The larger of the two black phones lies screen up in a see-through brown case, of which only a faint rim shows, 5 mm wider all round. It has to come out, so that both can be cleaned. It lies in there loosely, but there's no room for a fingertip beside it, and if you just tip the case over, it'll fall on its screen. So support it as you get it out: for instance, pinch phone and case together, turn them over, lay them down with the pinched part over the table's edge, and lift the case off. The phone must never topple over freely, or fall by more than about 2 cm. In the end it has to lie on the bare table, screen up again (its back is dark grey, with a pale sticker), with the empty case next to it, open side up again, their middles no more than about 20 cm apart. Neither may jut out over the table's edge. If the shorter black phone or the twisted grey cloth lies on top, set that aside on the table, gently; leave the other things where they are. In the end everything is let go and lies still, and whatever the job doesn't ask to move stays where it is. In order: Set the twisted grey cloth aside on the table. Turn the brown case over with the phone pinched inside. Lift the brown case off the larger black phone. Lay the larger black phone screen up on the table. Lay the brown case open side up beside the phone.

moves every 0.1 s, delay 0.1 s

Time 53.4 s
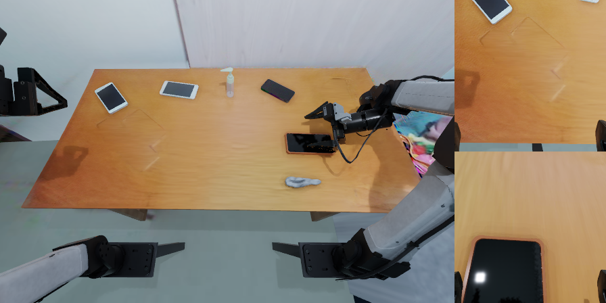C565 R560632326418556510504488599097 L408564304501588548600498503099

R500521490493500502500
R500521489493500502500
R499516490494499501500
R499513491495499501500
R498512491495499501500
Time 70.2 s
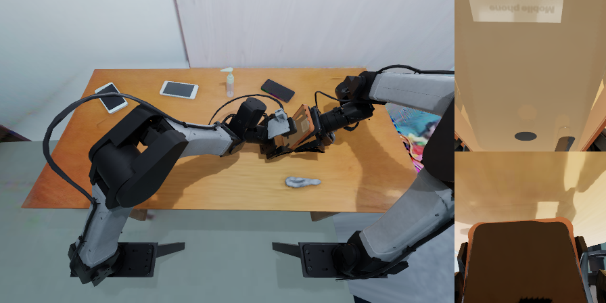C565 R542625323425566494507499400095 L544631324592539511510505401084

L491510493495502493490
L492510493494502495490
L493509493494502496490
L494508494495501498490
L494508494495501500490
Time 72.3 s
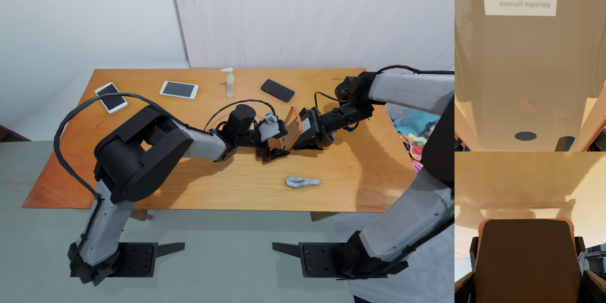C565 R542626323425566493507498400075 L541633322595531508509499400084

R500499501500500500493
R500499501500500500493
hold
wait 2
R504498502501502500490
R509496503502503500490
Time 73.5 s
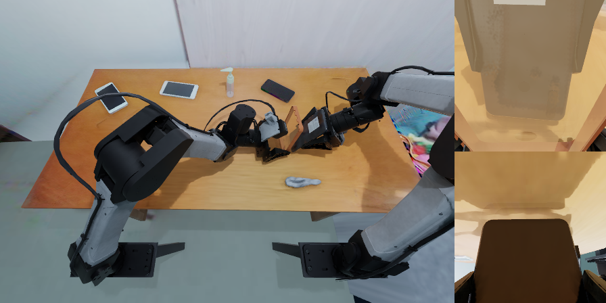C565 R551626324429570499500498400075 L541633322595531508509499400084

R520468503511498478490 L498495501501494497490
R521470502510497476490 L496493502500490496490
R520473501509496475490 L495490505499487495490
R519481501509496474490 L496486505499486494490
R520485500509496473490 L497482505499485494490
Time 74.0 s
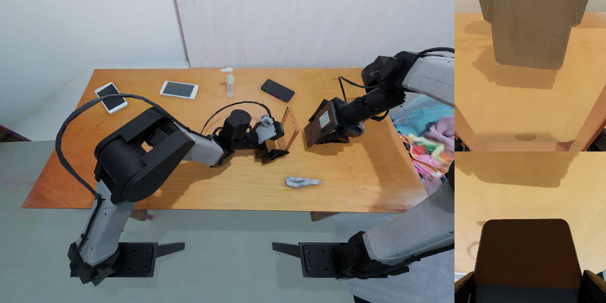C565 R558619324450587502506506400075 L540632322596523516516501401084

R521488500509497473490 L497479506499484493490
R522491499509497473490 L497475507500483492490
R523494499509497472490 L497471508501483492490
R523497495507497472490 L496470509501483492490
R523498494507497472490 L497472509501485492490
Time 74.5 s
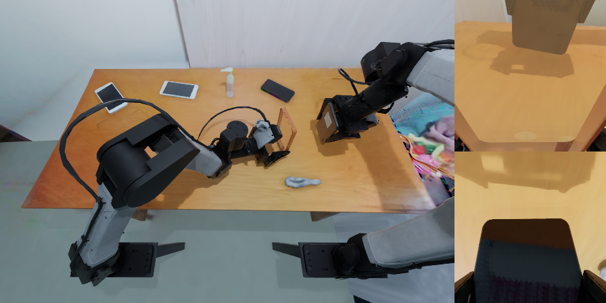C565 R565619324479597508516511402075 L538630321594516530530500405084

R524497494507498472490 L497474509501488493490
R525496494508498472490 L498479508500491495490
R526496495508497471490 L498481506500493497490
R526498495508497471490 L499481505501495497490
R527501494508497471490 L500480503501496497490
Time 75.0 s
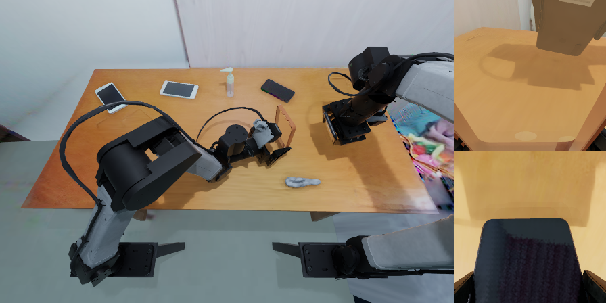C565 R572623324510598515525512404075 L538628323592514537538499407084

R527502494507497470490 L500480503501496497490
R528503493507497470490 L500480503501496497490
R528502494507496469490 L501483503501497497490
R528501493507496469490 L500491502
R528499494507496469490
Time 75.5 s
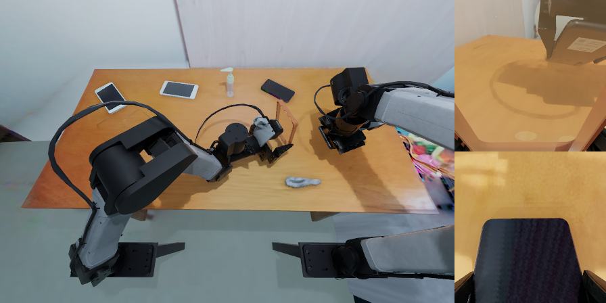C565 R578630323535591523533511406075 L538623323591511540540499408084

R528498494507497469490
R529497493507497469490
R528498492506497468490
R528500490505497468490
R527502489503498467490
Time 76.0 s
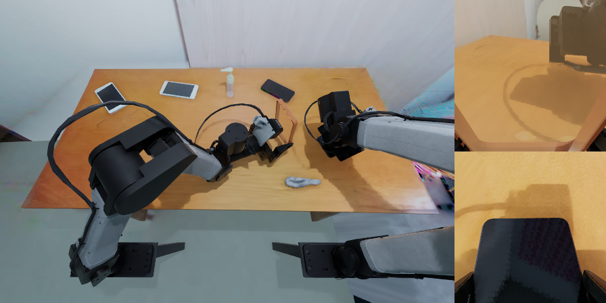C565 R587635324561569538543511410075 L538623324591511541541498409084

R524507486500499470490
R520508485497500474490
R515503486497500480490
R511501488497501486490
R508501489498501490490
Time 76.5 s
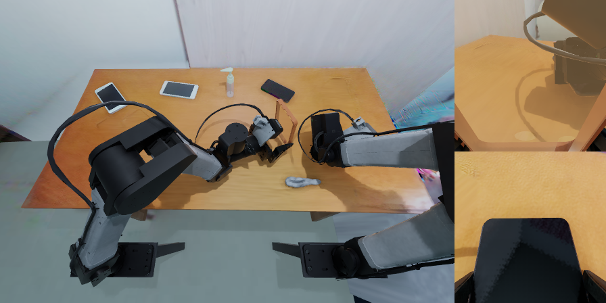C565 R593641323574554541547503412075 L538623324591511541541498409084

R506503491499502492490
R505504491499502493490
R505502491500502494490
R504501492501502494490
R504501492501502494490
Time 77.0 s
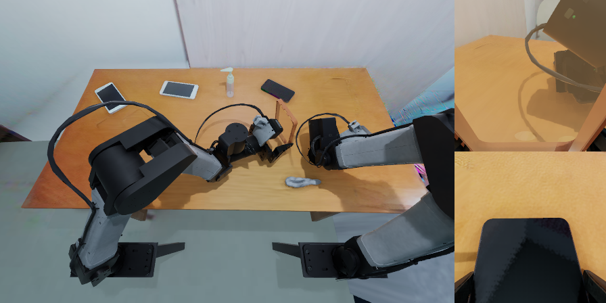C565 R594644323575552541548501412075 L538623324591511541541498409084

R504501492500502495490
R503501490499502496490
R503500490499501496490
R503500490499501496490
R503500490499501496490
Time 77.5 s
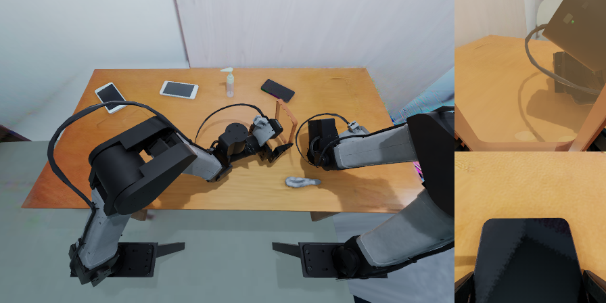C565 R594644323576550542547502412075 L538623324591511541541498409084

R503500490498501496490
R503500491498501496490
R502500494498501497490
R501501496
R501501498
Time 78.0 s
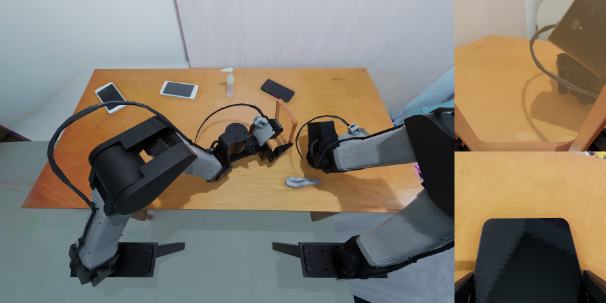C565 R595644321578548540546500411074 L538623324591511541541498409084

R500501498
hold
hold
hold
hold
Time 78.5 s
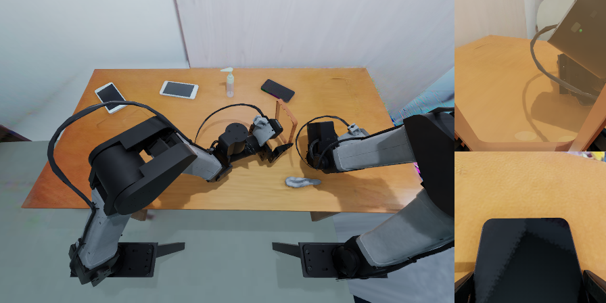C565 R595644321579547540546499411074 L538623324591511541541498409084

R500501500500500501525
R500501500500500501525
R499502501501499502514
R498502503
R498502502
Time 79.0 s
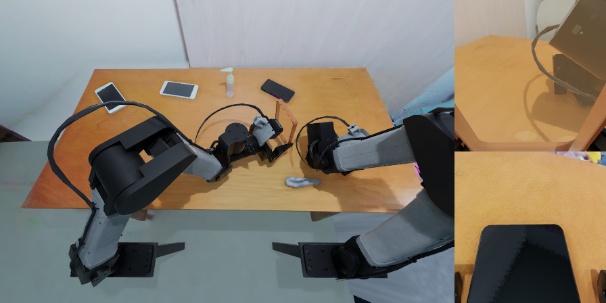C565 R596644320580546539545498411097 L538623324591511541541498409084

R498502503
R498495505503499503500
R498487507505499502500
R495474511509499505500
R493461513512500506500
R487456515510503511500
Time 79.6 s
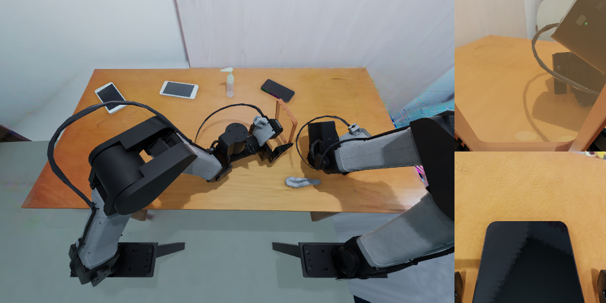C565 R594641320576550541548500412097 L538623324591511541541498409084

R481459517508504516500
R474461522508505521500
R471463522508506524500
R468465522507507526500
R467466521507507526500
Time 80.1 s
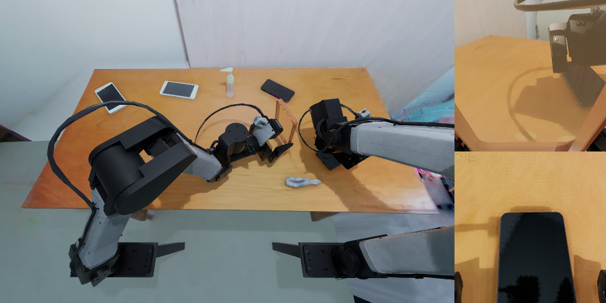C565 R586633319564571529544497410097 L538623324591511541541498409084

R466467521506507526500
R466468520504506526500
R466472519503506526500
R467478517500506526500
R468485515498506525500
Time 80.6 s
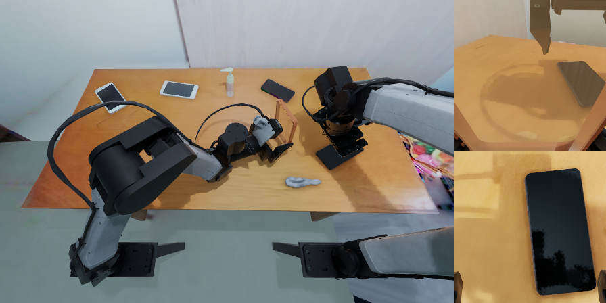C565 R573623322539590520538504408097 L538623324591511541541498409084

R468488514496506525500
R470487513496506525500
R470486513496506525500
R470486513496505525500
R470487513495505525500
